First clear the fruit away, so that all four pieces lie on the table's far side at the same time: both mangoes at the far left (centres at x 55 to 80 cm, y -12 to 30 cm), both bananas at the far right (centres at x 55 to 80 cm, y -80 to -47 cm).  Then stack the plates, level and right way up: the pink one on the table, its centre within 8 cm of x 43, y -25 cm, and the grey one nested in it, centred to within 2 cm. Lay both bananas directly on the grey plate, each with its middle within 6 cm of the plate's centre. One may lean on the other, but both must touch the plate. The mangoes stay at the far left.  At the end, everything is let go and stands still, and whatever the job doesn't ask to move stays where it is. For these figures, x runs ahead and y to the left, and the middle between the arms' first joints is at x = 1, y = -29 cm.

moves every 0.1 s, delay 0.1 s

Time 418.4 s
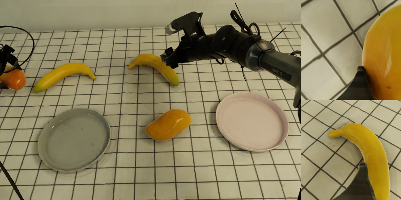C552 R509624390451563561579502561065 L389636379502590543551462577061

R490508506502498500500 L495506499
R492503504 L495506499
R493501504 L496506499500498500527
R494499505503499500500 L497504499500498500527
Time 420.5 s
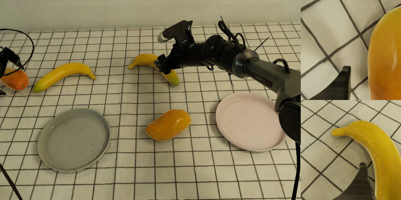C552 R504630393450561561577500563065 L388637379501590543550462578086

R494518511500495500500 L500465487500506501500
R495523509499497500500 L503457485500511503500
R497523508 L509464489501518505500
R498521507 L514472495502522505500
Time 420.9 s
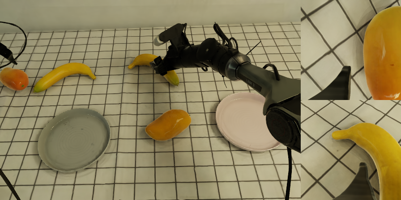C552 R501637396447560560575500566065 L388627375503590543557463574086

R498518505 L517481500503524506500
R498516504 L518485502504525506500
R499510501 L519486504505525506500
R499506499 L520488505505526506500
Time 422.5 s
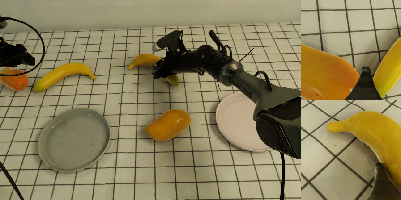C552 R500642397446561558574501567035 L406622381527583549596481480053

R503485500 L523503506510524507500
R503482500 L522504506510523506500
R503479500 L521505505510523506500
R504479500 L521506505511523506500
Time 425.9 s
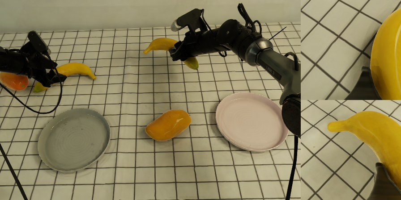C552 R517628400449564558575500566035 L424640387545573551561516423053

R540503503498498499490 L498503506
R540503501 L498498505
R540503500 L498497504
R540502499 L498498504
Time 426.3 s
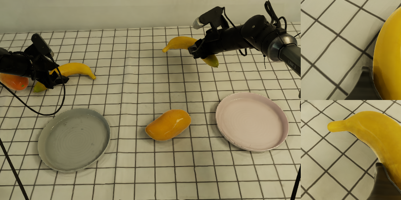C552 R530628401449565557575501566035 L424641388545573551562516423053

R539502499 L498498504
R539503498 L498498503501499501460
R539504498501498501490 L499498502501499500460
R538508497502498501490 L499499501500500500463
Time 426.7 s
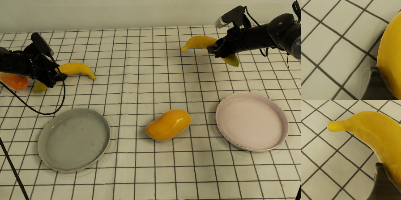C552 R546629402449564557575501566035 L424641389544573552562518424035

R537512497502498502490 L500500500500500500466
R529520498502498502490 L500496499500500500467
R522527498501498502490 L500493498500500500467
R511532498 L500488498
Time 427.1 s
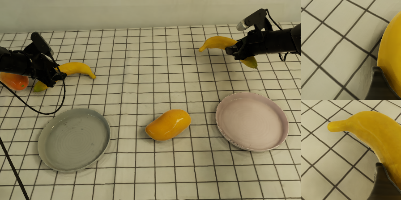C552 R558632403449561561576499565035 L424641389544573553562518424034

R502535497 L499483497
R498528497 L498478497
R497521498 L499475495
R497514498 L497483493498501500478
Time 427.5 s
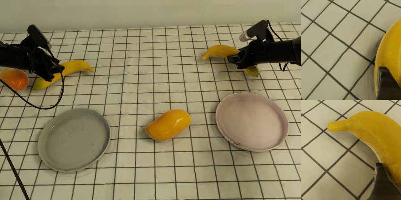C552 R559639402448561559575500566035 L424633390543571555563520425003

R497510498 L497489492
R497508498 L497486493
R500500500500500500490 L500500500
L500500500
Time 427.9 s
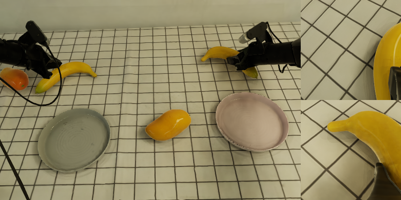C552 R559640402447561559575500566035 L425631389545572553562518423000

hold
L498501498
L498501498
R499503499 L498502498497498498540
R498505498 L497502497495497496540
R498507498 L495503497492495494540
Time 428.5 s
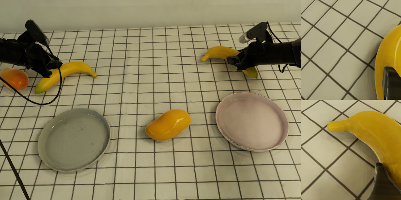C552 R560640402448561559575500566035 L425631389545572553563517424022

R498508498499500500490 L495503496490494493532
R498506498 L494504494489494493518
R497505499 L492504493489494493506
R497504499 L493512495492496496500
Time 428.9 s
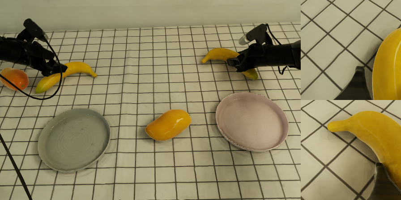C552 R560642402448562559575500566035 L425631389547573550569504428063

R497503499 L495520497495498498500
R497503499 L497525499
R497503499 L497526500
R497503500500499500522 L498523500
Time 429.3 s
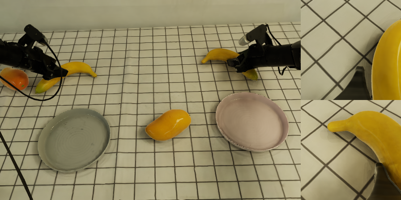C552 R560642402448562559575501566035 L424637389548574547570499429063

R497503499499499500522 L498520500
R498503499499499500517 L498513499
R498503500 L498508499
R500500500 L498504498
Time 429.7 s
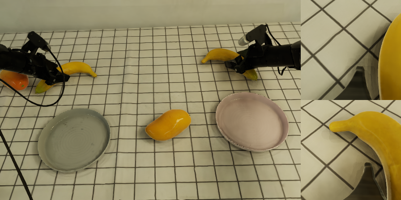C552 R559642402448562559575501566056 L424641389548574547570500429063

R501496499 L498503498
R502493498 L498503498
R503490498 L498503498
R504487497 L499502499
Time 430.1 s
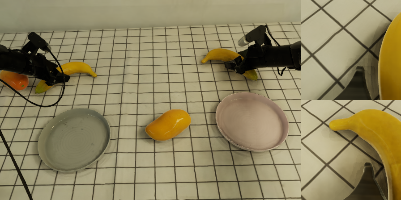C552 R559642402448562559575500566056 L424642389548574547570500429063

R505486495
R505486494 L499501500500500500460
R507486493 L499500500500500500460
R508486493 L499500500500500500460
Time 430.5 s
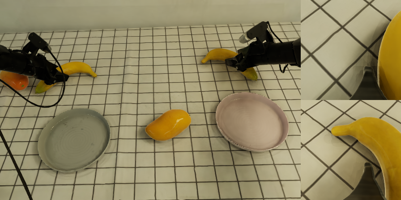C552 R560638401448562559575500566056 L424642389548574547570500429035

R508485493 L499500500500500500466
R508485492 L499495499500500500467
R507485492 L499491499500500500467
R507486492 L498484498500500500467
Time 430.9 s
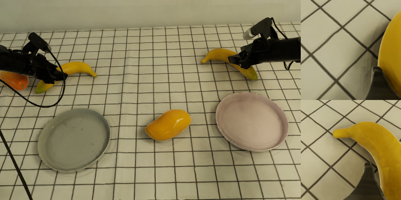C552 R561634400448561559575500566056 L424642389548574547570500429034

R507487493 L497477498
R507489493 L497471498
R506491494 L497470498
R506493494 L497472498
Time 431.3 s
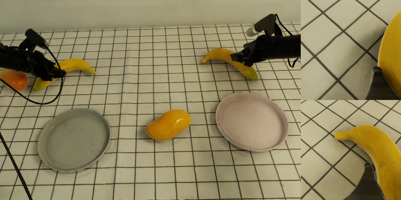C552 R562631399448561560575500566056 L423637388548574547570499429034

R505494495 L498478498
R505494495 L498481498
R505494495 L498482498
R505494495 L498482498
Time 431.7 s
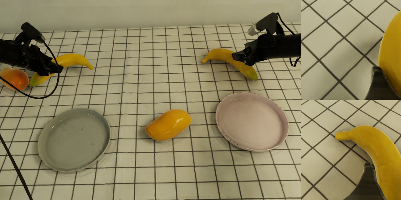C552 R562630398448561559575500566056 L423633388549574547570499429034

R505495495 L498482498
R504495495 L497482498
R504495496 L497483498
R504495496 L498486498
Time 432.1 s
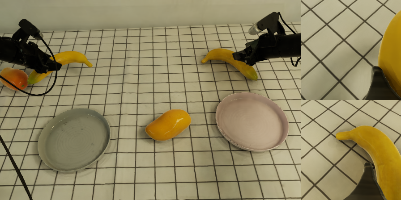C552 R562629398448561559575500566056 L423630388549574547570499429034

R504496497 L498489498
R504496497 L499491499
R504496497 L499492499
R504496497 L499492499
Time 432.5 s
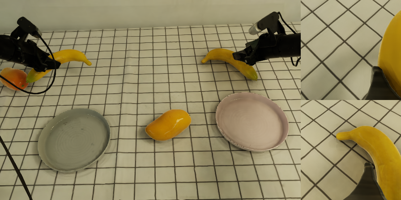C552 R563629397448562559575500566056 L423629388549574547570500429034

R504497497 L499493499
R503499498 L499493499
L499494500
L499497500
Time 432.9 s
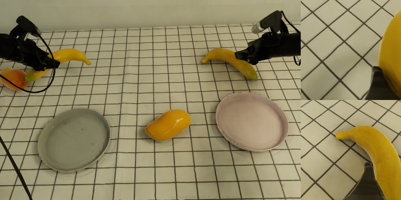C552 R564628397448562559575500566056 L423627387548574547570500429034

hold
hold
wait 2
L508499500498498501490
L516497500496496502490
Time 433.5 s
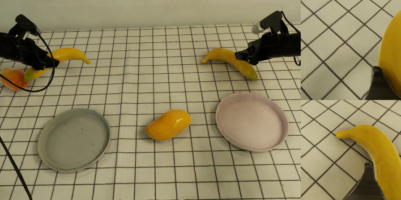C552 R564628397448562559575500566056 L422627387548574547570500429034

L527499501493493503490
L538502501491492503490
L544506501491491504490
L544508501491490504490
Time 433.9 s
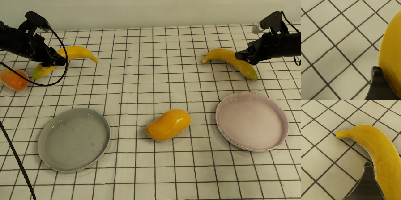C552 R564628397448562559575500566056 L430626387542579544575497434034

L542509501493489504490
L542509501493489505490
L541509501495489505490
L542508500496489505490
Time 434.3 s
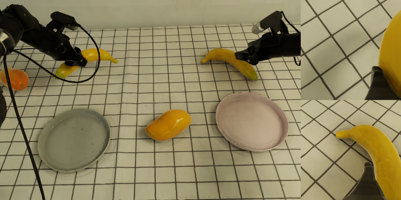C552 R564628397448562559575500566056 L446628387532586539583495444034

L542506501498489504490
L542506500499489504490
L542505500500490504490
L542504499501490504490
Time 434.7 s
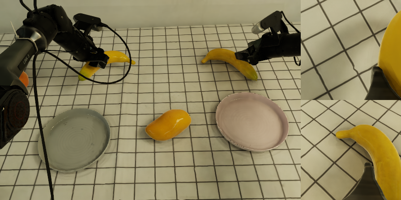C552 R564628397448562559575500566056 L460630387522589539589498454034

L542503499503491503490
L542502499504491502490
L543501498505492502490
L543500497505492501490
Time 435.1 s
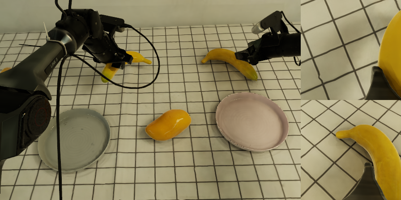C552 R564628397448562559575500566056 L473630386515589543593502464034

L543499496506492501490
L543499496506493500490
L543499496507494499490
L543500495508494498490
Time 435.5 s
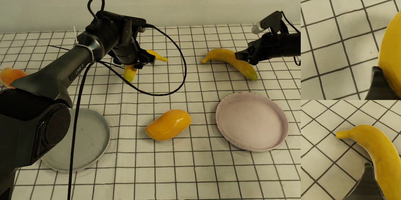C552 R564628397448562559575500566056 L486629384510587549596505473034

L544501495508495498490
L544503494508495497490
L545505492508496497490
L545506492509497496490
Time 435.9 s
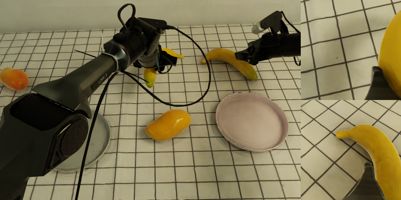C552 R564628397448562559575500566056 L498628382508583556598505479034

L544511491508498495490
L543516491508498495490
L537525492506499496490
L531531493505501497490
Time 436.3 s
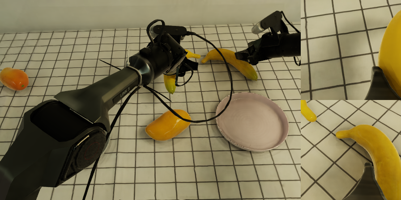C552 R564628397448562559575500566056 L512630379509576564599501485034

L521532495503502498490
L513530497502502499490
L509523498
L507518498
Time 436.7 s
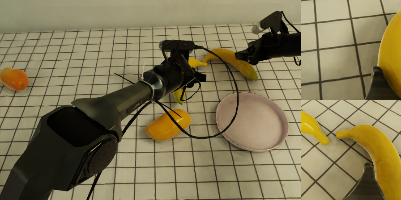C552 R564628397448562559575500566056 L516639379509575566599500486034

L507512497500503500490
L507508497500503500490
L507507497500503500490
L507507497500503500490
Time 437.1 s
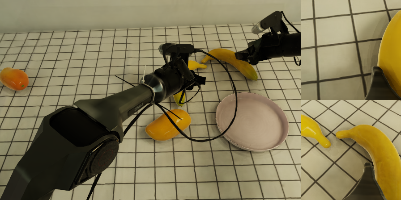C552 R564628397448562559575500566056 L516640379510574566599500486034

L507507497500503500523
L507508497500503500523
L505495494500502501519
L502482492
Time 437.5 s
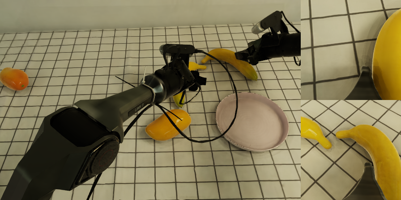C552 R564628397448562559575500566056 L517641378511574566599499484056

L499466485499504503500
L495454479498506504500
L493456472497510508500
L491465467495514510500
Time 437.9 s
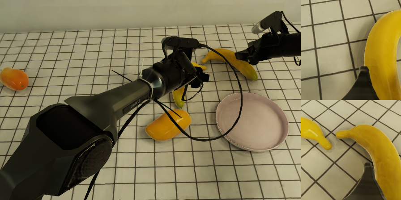C552 R564628397448562559575500566056 L517630374512575565598502479056

L491478465494517512536
L490487464494518513536
L491493464494519512521
L491496464494520512500
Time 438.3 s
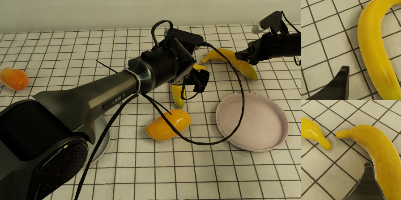C552 R564628397448562559575500566056 L514622362515581557590513458092

L491497464495521511500
L491498463495521511500
L490500462495522510500
L491500462495521509500
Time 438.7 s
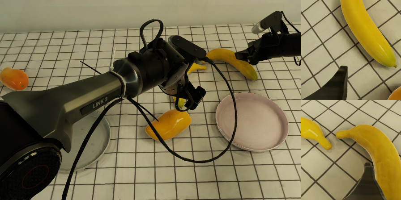C552 R564628397448562559575500566056 L511622350518586548575519437092

L493500473496515506500
L494501476497512504500
L494502478497511503500
L494502478498510503500
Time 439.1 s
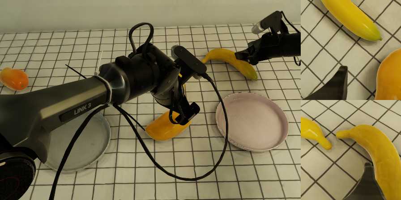C552 R564628397448562559575500566056 L509623341519589541563521425092

L497500482499509502500
L499499489500506501500
L500498491500505500500
L499499492499504500500
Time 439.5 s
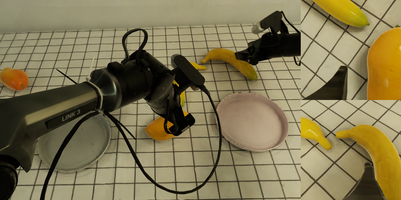C552 R564628397448562559575500566056 L508623337520590538557521420092

L499499491499505500500
L499500491499505500500
L498500490500504501500
L498500491500504500500
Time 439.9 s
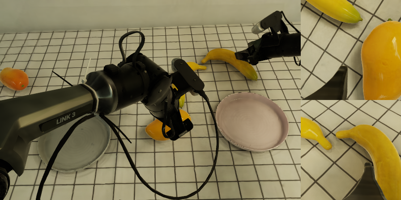C552 R564628397448562559575500566056 L507624334521591536552521417092

L499499494
L500498497
L501497499
L501497500
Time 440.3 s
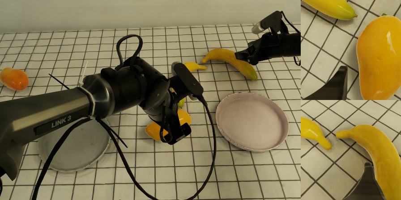C552 R564628397448562559575500566056 L507624332522591535550521416092

L500498500
hold
hold
hold
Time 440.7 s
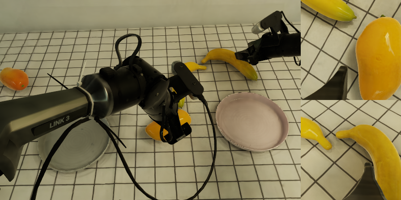C552 R564628397448562559575500566056 L507623332523591535550520416092

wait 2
L502508505500501500500
L504516509501502500500
L505525512
L504531512
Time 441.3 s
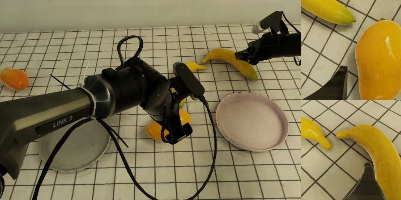C552 R564628397448562559575500566056 L508626334524590536548521415092

L502532511
L501531509
L501528507
L501525506
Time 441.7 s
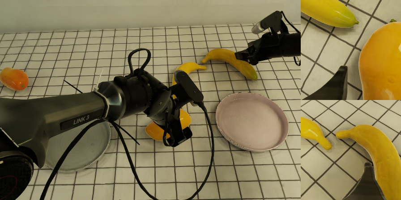C552 R564628397448562559575500566056 L509635336524590536548521415092

L500517504
L499510502
L498505502
L498505501
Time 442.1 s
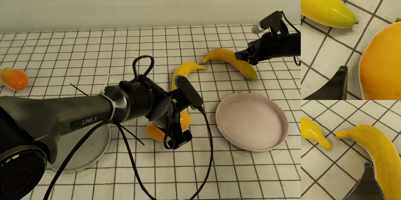C552 R564628397448562559575500566056 L510639337525590536548521415092

L498505501
L498505501
L498503501500501501460
L499501501500501501460
L500500501500501500460
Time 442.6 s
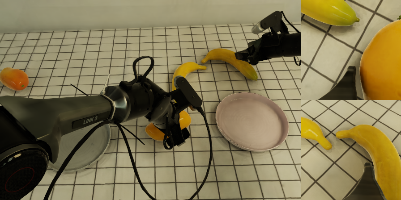C552 R564628397448562559575500566056 L509640338524590535548521415064

L500500500500500500460
L500493500500500500460
L500486500500500500460
L500475498500500500460
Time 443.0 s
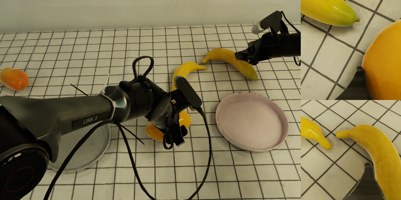C552 R564628397448562559575500566056 L509640338524590535547521414062

L500464497
L500457497
L499456495
L500469495
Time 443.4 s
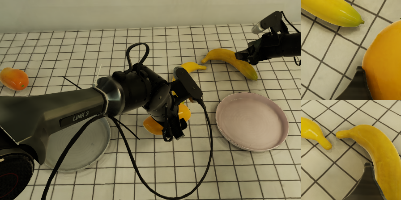C552 R564628397448562559575500566056 L508629337523591536548522415062

L501481496
L503490497
L503492497
L504492497
